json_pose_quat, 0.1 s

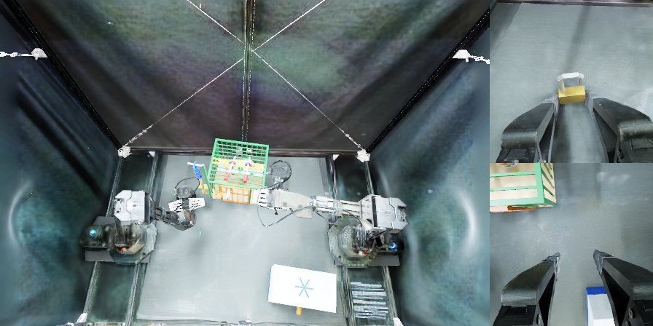R 99 -109 259, 29 -6 -96, -15 -99 2, 34. L 225 260 12, 86 15 -49, 17 -99 0, 28. Camera -216 10 1234, 44 -1 -90, 1 -100 2
{"right": {"position": [0.099, -0.109, 0.259], "rotation": [0.019, 0.986, -0.071, 0.148], "gripper": 0.034}, "left": {"position": [0.225, 0.260, 0.012], "rotation": [0.043, -0.861, -0.073, -0.502], "gripper": 0.028}}

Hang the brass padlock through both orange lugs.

{"right": {"rotation": [0.018, 0.986, -0.071, 0.148]}, "left": {"position": [0.223, 0.262, 0.029], "rotation": [0.018, -0.863, -0.031, -0.503], "gripper": 0.000}}
